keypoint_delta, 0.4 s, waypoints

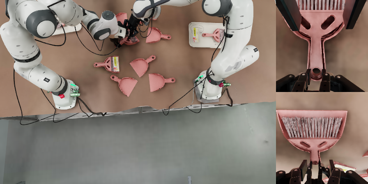R -94 1082 671, -46 80 -38, 62 -2 -79, 50. L -176 1145 624, 0 100 0, 59 0 -81, 24. Camera 1161, -1 98 22, 100 1 0

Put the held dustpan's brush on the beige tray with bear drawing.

R497501506501500504493502508 L500500500486500519514501480
